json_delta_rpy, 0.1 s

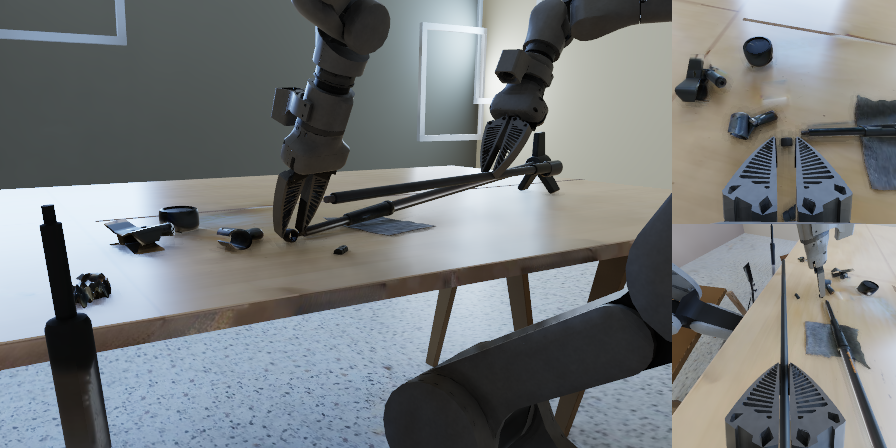R 428 -244 108, 4 58 -81, 100 -1 4, 14. L 597 100 30, 43 -8 -90, -8 -100 4, 33. Camera -95 773 206, 65 -74 -18, -75 -66 0

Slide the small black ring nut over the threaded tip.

{"right": {"grip": 0.00}, "left": {"position": {"x": 1.4, "y": -0.4, "z": -2.0}, "grip": 0.27}}
